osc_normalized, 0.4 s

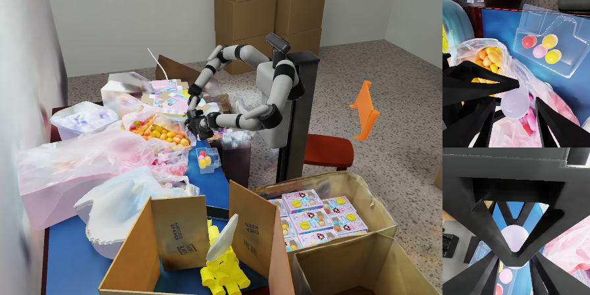R 361 -77 208, -5 78 -63, 100 8 1, 32. L 359 -58 222, 4 -57 -82, -6 82 -57, 48. Camera 856 1552 1296, -29 -77 -56, -94 35 0

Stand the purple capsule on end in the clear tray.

[0.000, 0.003, 0.002, 0.005, 0.002, 0.009, 0.42, 0.000, 0.000, 0.000, 0.000, 0.000, 0.000, 0.29]
